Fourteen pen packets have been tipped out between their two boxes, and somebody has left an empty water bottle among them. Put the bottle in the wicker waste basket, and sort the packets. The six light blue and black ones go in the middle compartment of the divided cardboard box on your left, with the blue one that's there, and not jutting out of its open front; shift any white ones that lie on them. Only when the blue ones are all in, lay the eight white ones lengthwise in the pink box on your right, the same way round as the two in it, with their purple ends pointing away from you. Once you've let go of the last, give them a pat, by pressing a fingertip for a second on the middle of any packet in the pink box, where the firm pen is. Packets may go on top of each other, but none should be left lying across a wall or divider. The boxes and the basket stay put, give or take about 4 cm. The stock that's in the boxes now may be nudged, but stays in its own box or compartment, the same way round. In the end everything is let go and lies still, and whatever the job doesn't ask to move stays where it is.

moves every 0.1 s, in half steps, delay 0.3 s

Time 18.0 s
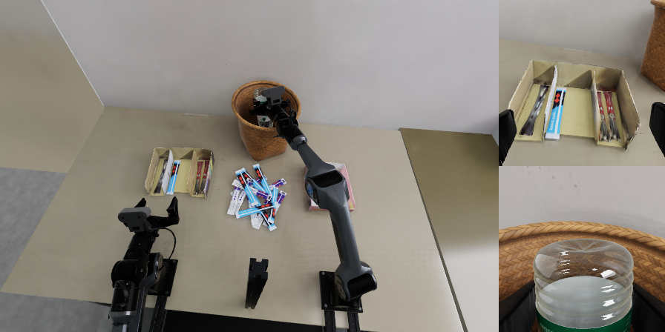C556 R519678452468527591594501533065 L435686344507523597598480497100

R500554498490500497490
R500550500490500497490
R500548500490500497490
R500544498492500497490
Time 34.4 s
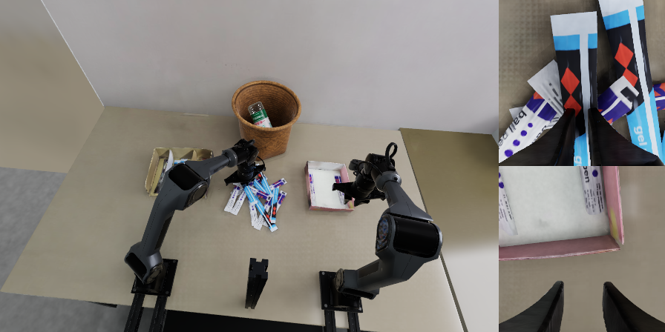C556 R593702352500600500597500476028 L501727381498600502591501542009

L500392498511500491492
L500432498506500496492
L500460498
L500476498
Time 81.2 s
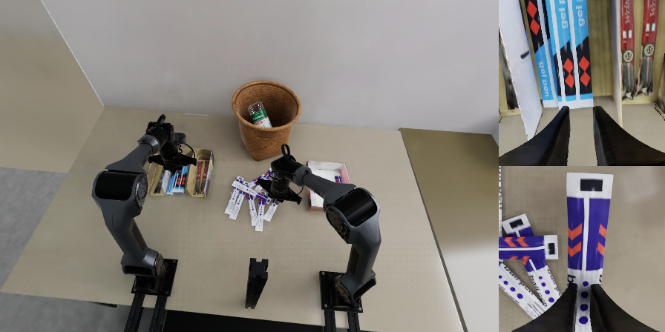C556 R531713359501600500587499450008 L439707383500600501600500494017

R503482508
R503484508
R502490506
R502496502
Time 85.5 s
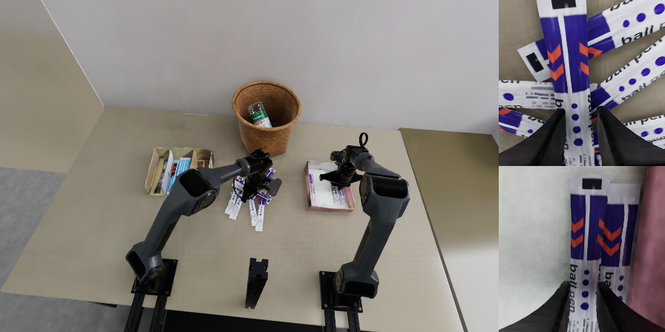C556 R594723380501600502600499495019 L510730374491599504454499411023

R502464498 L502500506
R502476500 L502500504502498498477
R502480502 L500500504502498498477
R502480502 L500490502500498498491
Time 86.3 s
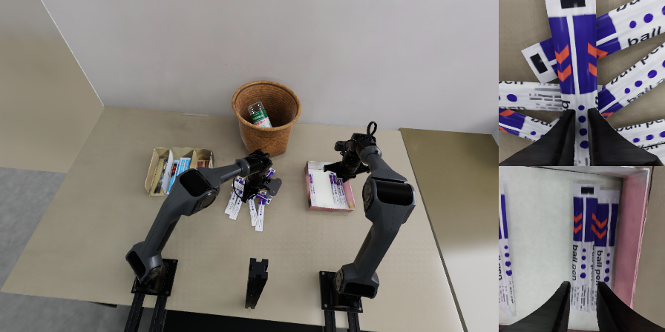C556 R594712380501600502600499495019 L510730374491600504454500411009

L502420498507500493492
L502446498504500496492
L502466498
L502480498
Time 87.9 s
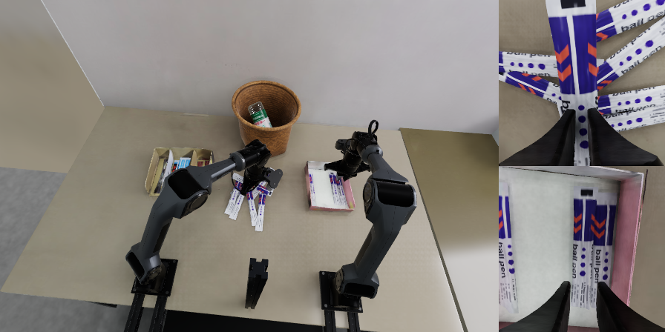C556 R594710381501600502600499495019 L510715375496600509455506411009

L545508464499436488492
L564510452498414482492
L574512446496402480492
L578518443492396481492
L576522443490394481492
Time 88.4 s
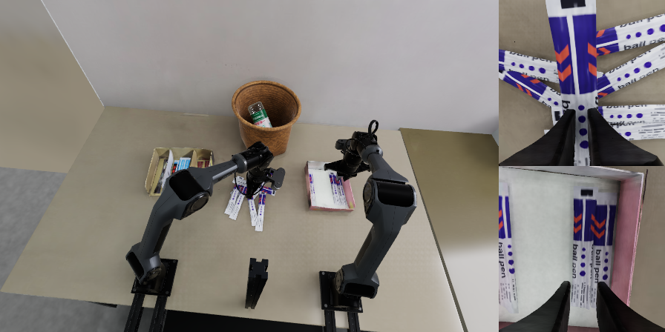C556 R594710381501600502600499495019 L515715371498600509481509402009

L573522442488394481492
L573522442487394483492
L576520443485394483492
L558556455485414493492
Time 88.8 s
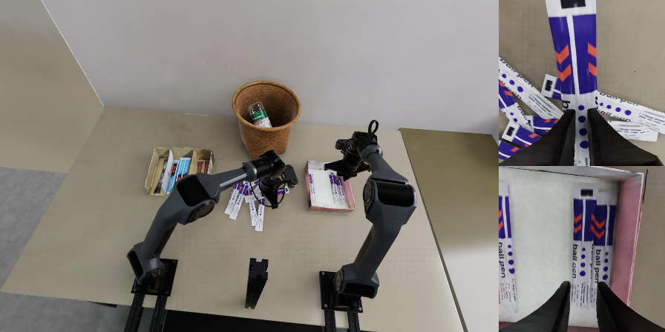C556 R594710381501600502600499495019 L526716363503600507538506408009

L541590464484436503492
L520600478487466511492
L507592487489484511492
L503556494495494506492
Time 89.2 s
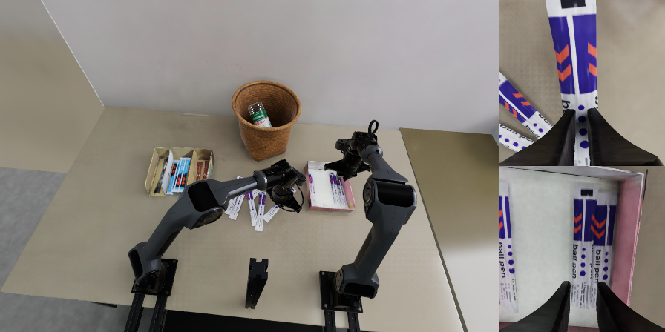C556 R594710381501600502600499495019 L536722355505600504578499437009

L504528496
L506512498
L506510498
L504510498
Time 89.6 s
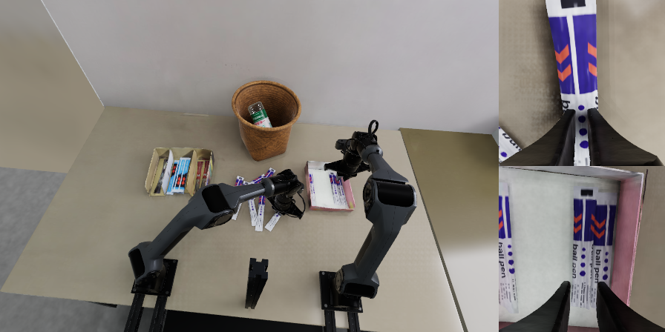C556 R594710381501600502600499495019 L536732354499600501581501442009

L504512496
L502510496
L502508498
L502504500
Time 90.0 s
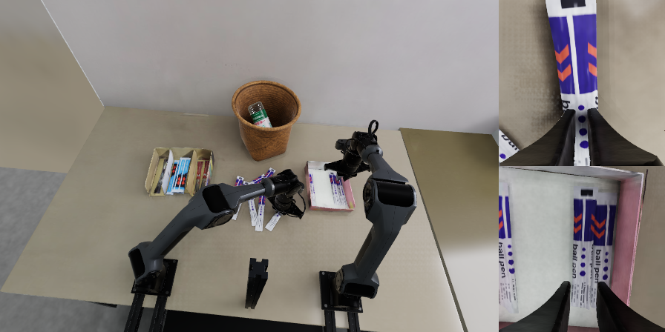C556 R594710381501600502600499495019 L536732354500600501582501442009

hold
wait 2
L502502500500500500514
L502502500500500500514
L500502500500500500511
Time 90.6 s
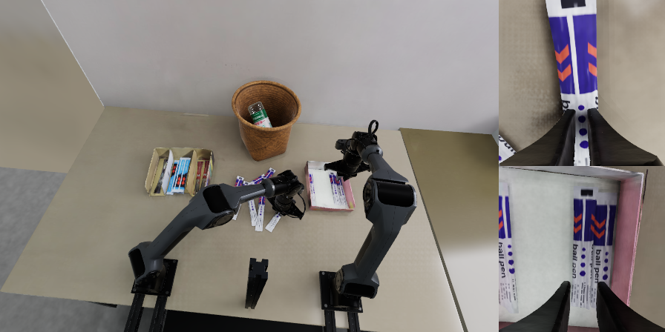C556 R594710381501600502600499495019 L536733354500600500582500442008

hold
hold
hold
L498470500502500496500
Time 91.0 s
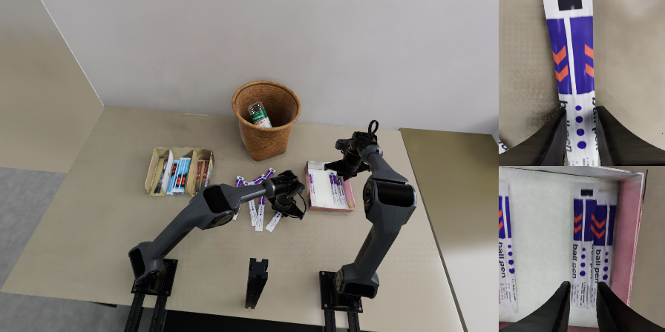C556 R594710381501600502600499495018 L537733354500600500582500443021

L498440502505500492500
L468406505507496485505
L443378509510492481505
R477504488498510502500 L395394513511484483511
R452508478498518502500 L359422520509476485509
R410514459498534502500 L335444522507470489513
R379516450500542502500 L329452522507468491509
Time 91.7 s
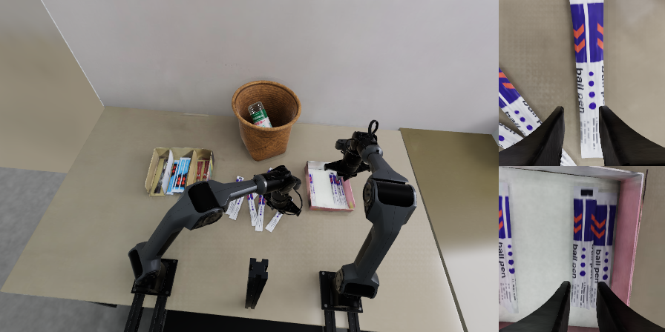C556 R593711380501600502600499495018 L528718353507600504583496445030

R363518445502548502505 L331452520507464491512
R359520444502550502505 L333452518507460489509
R357520442502548502500 L333454518507456491513
R354520440502548502500 L331454516507452491509
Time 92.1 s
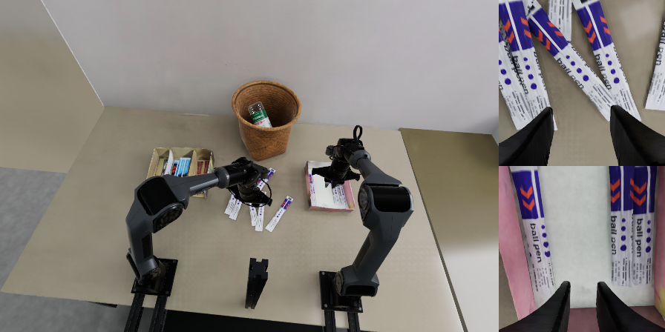C556 R576713371501600499597499477020 L500711356509599508592494461046

R359520442500544502500 L333456514509448493512
R363520443500544502500 L335458514510444495508
R392516455500536502500 L366466509508452497508
R419514467500530500500 L396472503504462498500
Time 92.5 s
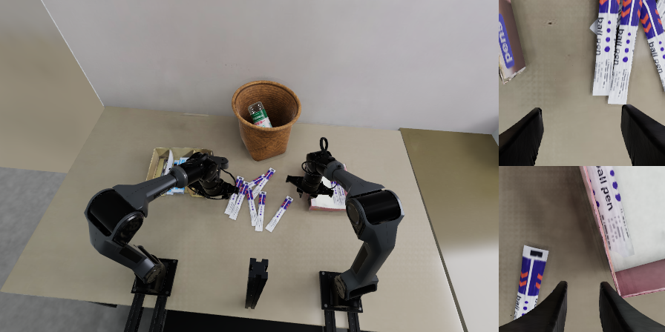C556 R552716361501600499589498455023 L471704359510598515599491489062

R456512482500518500500 L439484495502480498500
R479510494500510500500 L471490492500492500500
R494510501 L491494491
R498510502 L495494492
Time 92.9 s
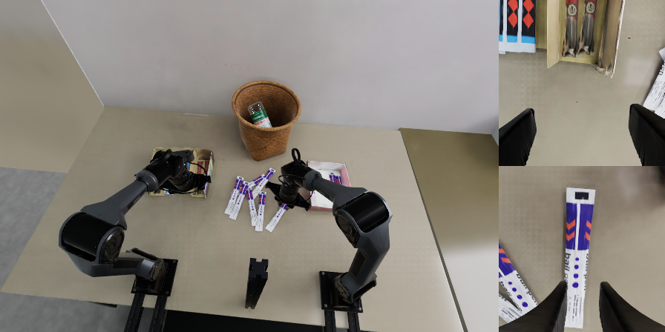C556 R537717354501600499581499442023 L453700362508598521599490513069

R498510502500502498505 L497494492
R498510502 L497494492
R500508502 L497496492
R500504502 L498498496
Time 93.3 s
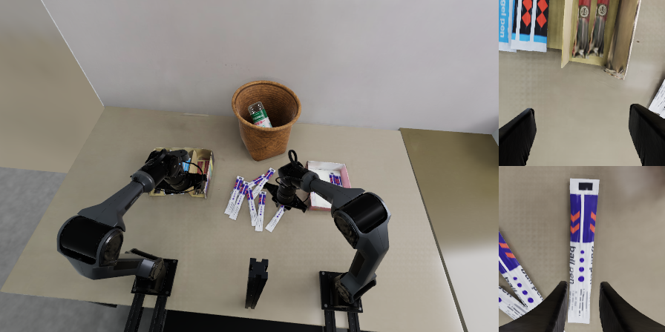C556 R536717354501600500580499441025 L452700361507598521599490514069

hold
hold
hold
hold
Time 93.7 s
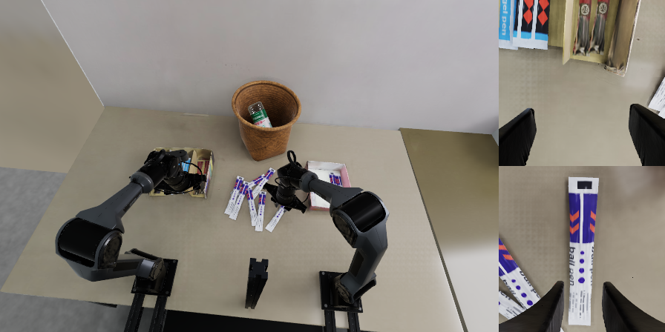C556 R536718354501600499580498440027 L452699361507598521599490513069

hold
hold
R500532504
R498564504
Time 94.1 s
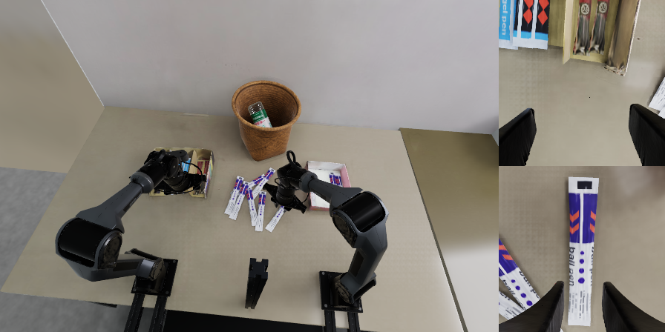C556 R536718354502600499580498440027 L452699361507598520599490513069

R500580502
R504580496
R504550496
R504524496
R502508496
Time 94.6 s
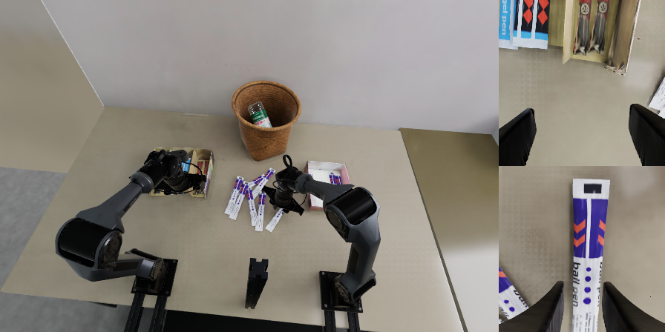C556 R536730355501600500580499440027 L452699361507598520599490513069

R503504494
R503504494498498500493
R503502494498498500493
R502502496498500500476
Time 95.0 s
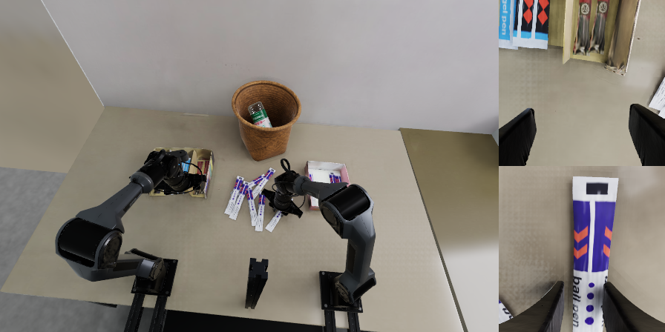C556 R536731355501600500580499440027 L452699360507598520599490513069

R502502496498500500479
R502486496498500500493
R502470496498500500493
R502428498498500500493
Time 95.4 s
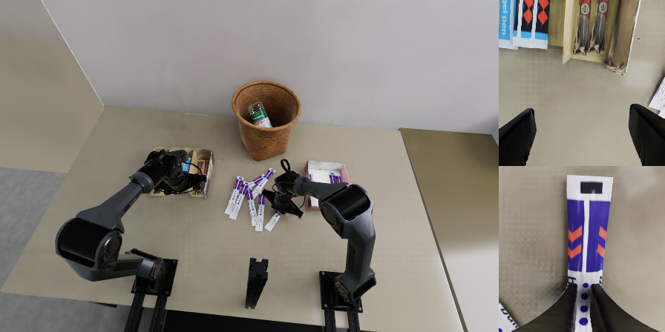C556 R536731355501600500580499440008 L452699360507598520599490513069

R500386500
R498378504
R498388504
R500428504
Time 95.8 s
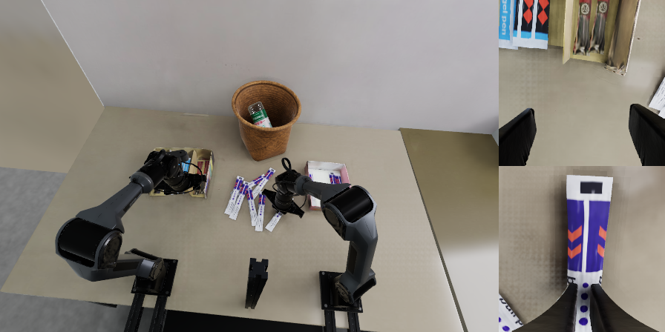C556 R536724354502600498580497441008 L452699360507598520599490513069

R502458504
R502478504
R500484504
R499484506
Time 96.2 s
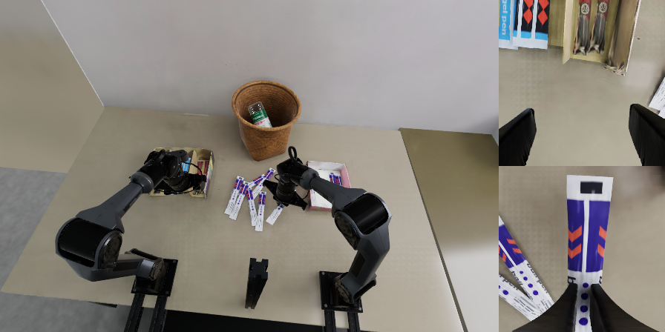C556 R536712354502600498580497441008 L452699360507598520599490513069

R499484506
R501486506
R500490504
R500494502
R498498500
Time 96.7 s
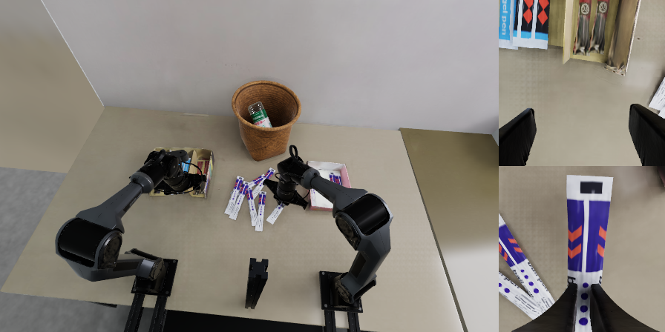C556 R536711355501600499580498440008 L452699360507598520599490513069

hold
hold
hold
R529498516502492500493
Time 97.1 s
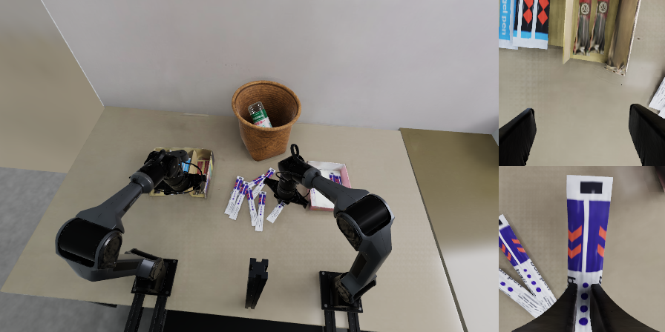C556 R536710355501600499580499441008 L452699360507598520599490513069

R559496531502484500493
R607494553502470500493
R640494569502460500493
R659492579504452498493
R663492583504448498493
R665498580500442496493
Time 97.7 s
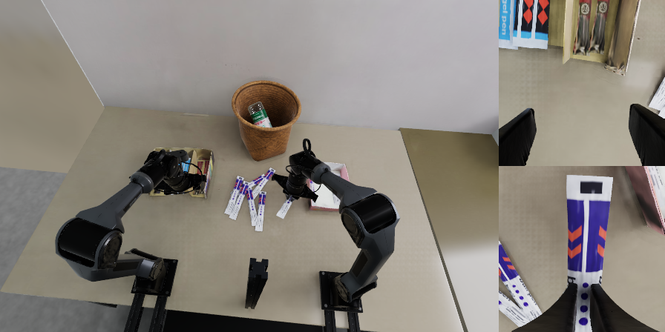C556 R550709362500600500587500450008 L452699360507598520599490513069

R667500580499440494493
R634536561498448494493
R600570544498456494493
R548610520496472496493
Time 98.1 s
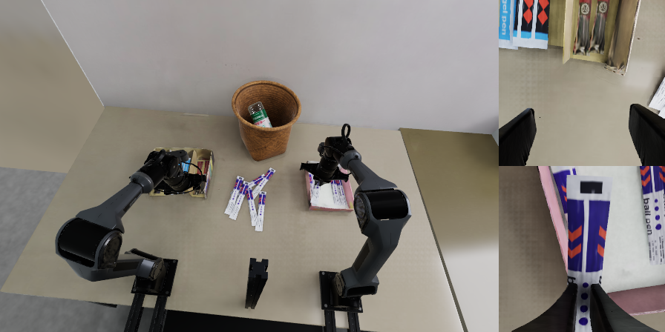C556 R576706377499600503597502476008 L452699360507598520599490513069

R515630511500484496493
R500616502502492498493
R498596498
R496558500
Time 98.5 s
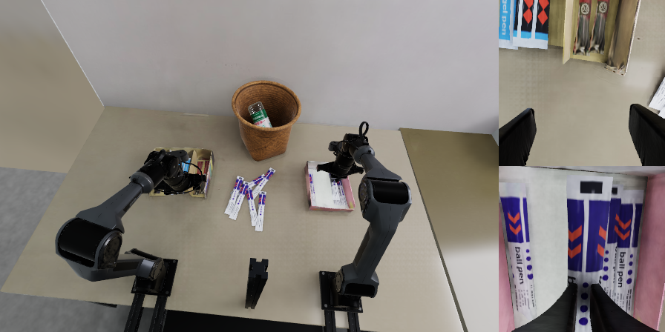C556 R588719381499600501600501494008 L452699360507598520599490513069

R496532502
R496518500
R498514498
R498514498
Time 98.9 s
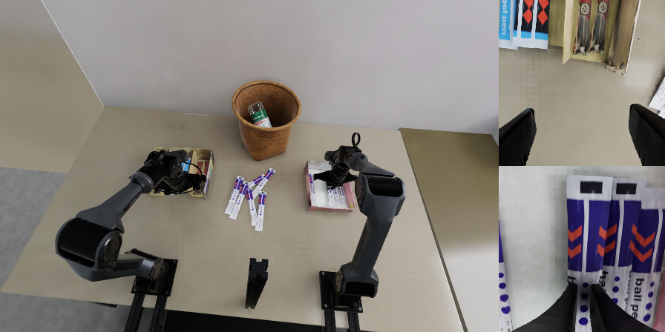C556 R588729381500600502600500494008 L452699360507598520599490513069

R498514498
R498514498
R498510498
R500504498
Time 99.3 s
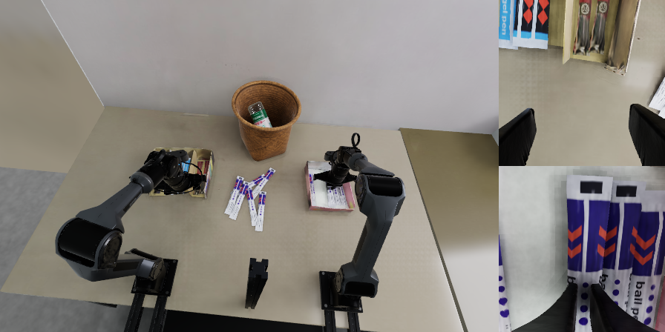C556 R588730381500600502600500494008 L452699360507598520599490513069

hold
hold
hold
R500500500500500498514
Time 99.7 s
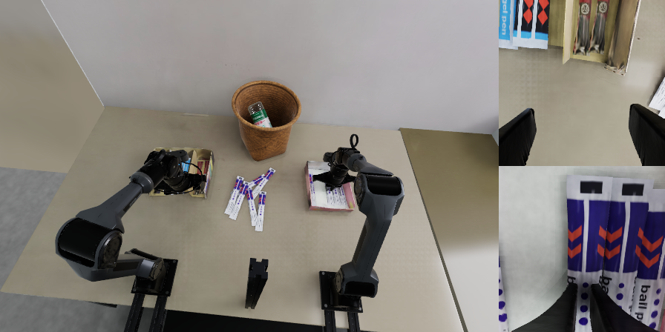C556 R588731381500600502600500495008 L452699360507598520599490513069

R500500500500500498511
R500500500500502500507
hold
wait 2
R498472502
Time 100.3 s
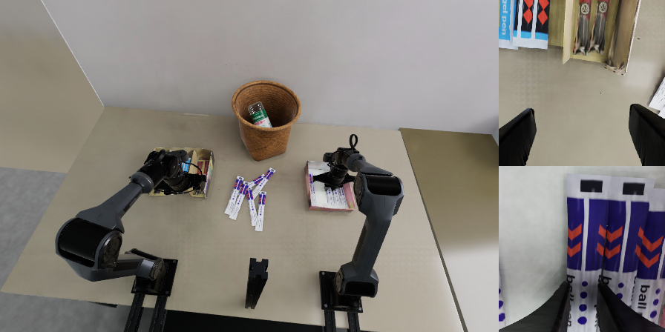C556 R588731380501600502600499496019 L452699360507598520599490513069

R498444502
R494400501
R490364499
R442392483500504500500
R393436467500508502500
R356480454498508502500
R345500447496508502500
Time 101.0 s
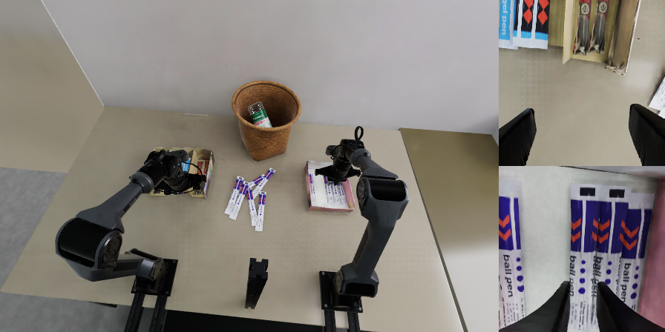C556 R586715381501600502600499495019 L452699360507598520599490513069

R345506449498508502505
R346506455502510502505
R344506457502510502505
R344506457502510502500
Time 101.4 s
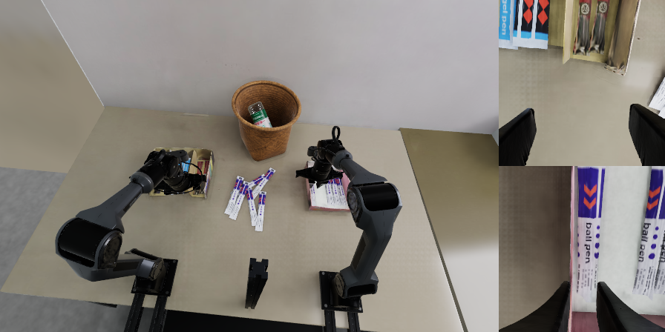C556 R561715372502600499600498493020 L452699360507598520599490513069

R348508457502510502500
R352510458500510502500
R381508468500510502500
R410506475498510502500
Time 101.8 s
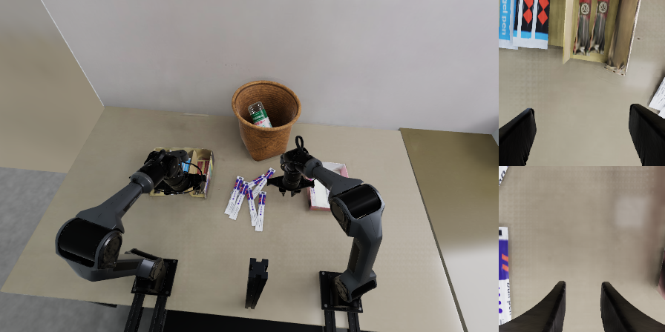C556 R535716365502600500599498490025 L452699360507598520599490513069

R453502486498508500500
R481498492498506500500
R496496496
R500496498
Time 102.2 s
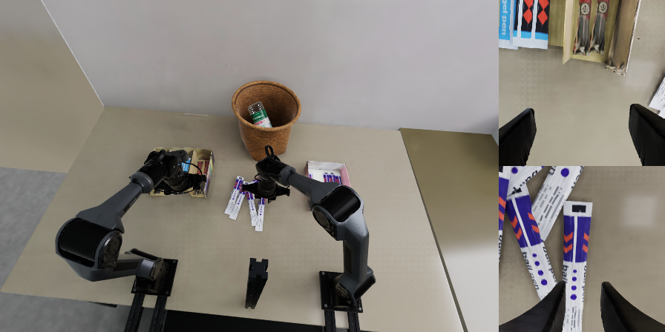C556 R518718361501600502599499486025 L452699360507598520599490513069

R500496498
R500496498
R500496498
hold
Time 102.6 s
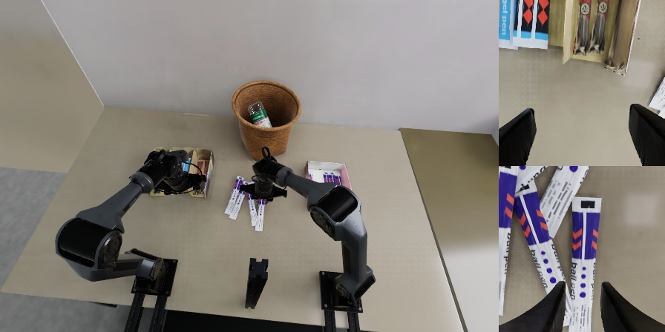C556 R518718360501600501599499485025 L452699360507598520599490513069

hold
hold
hold
R500532500
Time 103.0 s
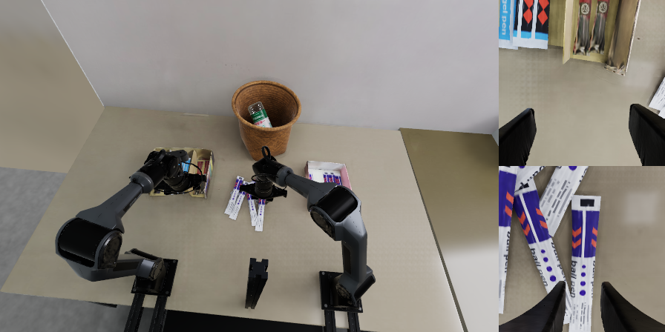C556 R518718360501600501599499485025 L452699360507598520599490513069

R502564500
R502582498
R500584498
R498554500
R498528500
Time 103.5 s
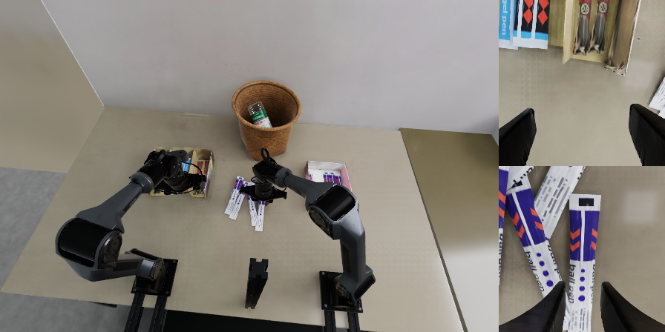C556 R518725360502600500599498485025 L452699360507598520599490513069

R498512500
R498506500
R500506498500500500495
R500506498500500500495
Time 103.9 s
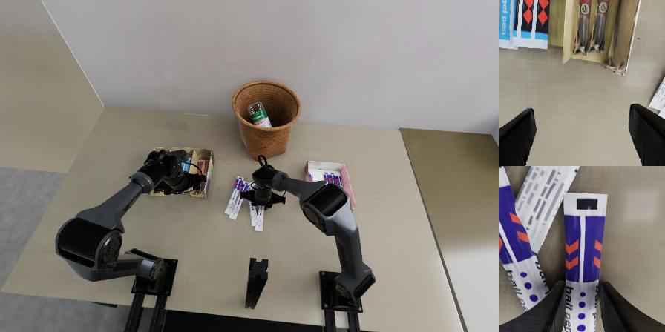C556 R518731360502600500599498484025 L452699360507598520599490513069

R500506498500500500478
R500504498500500500480
R500488498500500500493
R500472498500500500493
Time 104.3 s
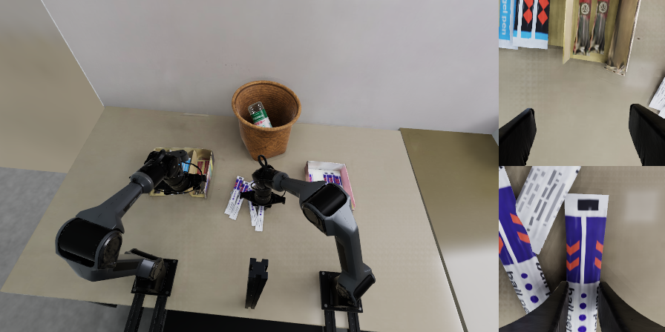C556 R518731360502600500599498484008 L452699360507598520599490513069

R500428500498500500493
R500386500
R498374502
R502386504
R506426503
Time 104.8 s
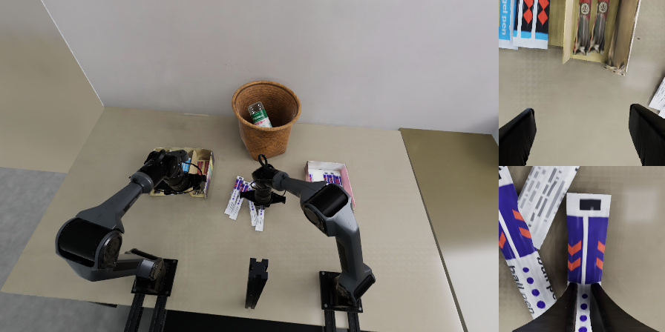C556 R518722359502600499599498484008 L452699360507598520599490513069

R508458501
R506476503
R506482503
R504482506
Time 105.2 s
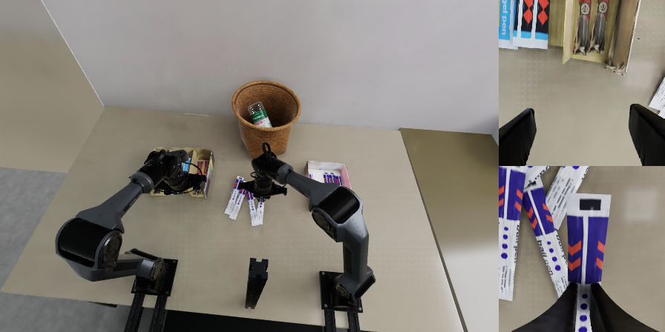C556 R517713359501600499599499484008 L452699360507598520599490513069

R504482506
R504484506
R502488504
R502494502
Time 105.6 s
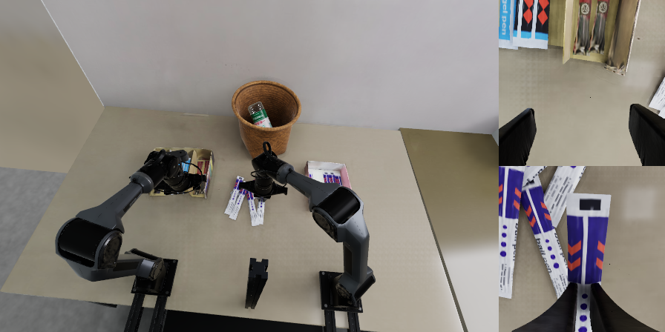C556 R518712359501600499599498484008 L452699360507598520599490513069

hold
hold
hold
R527502510500498500493
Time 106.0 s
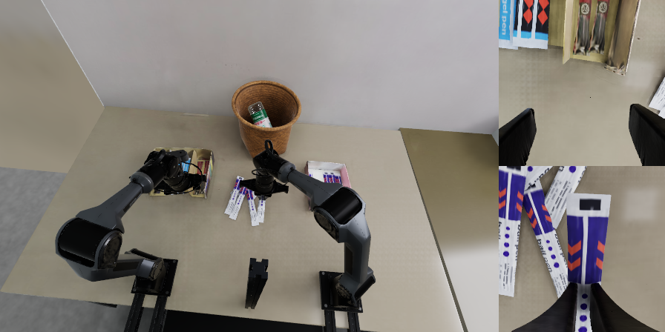C556 R518710360501600499599499484008 L452699360507598520599490513069

R554502520
R599502536500494498493
R628504547500494498493
R647504556502492500493
R653506559504492500493
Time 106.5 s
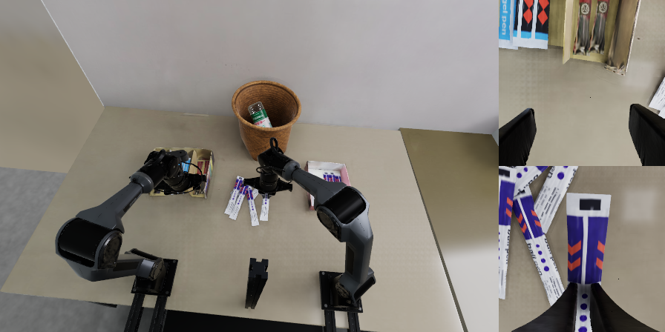C556 R525710362501600498599498485008 L452699360507598520599490513069

R655506559504490500493
R655506559502490498493
R657506559502488498493
R658508561500488498493
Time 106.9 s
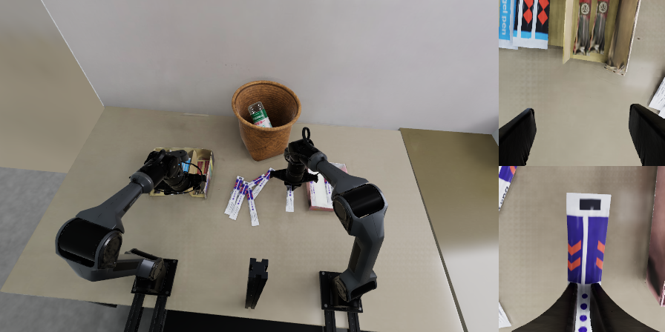C556 R550709372500600498599499487008 L452699360507598520599490513069

R633536549498488498493
R605564537496488496493
R554596518496490498493
R517614509498494498493
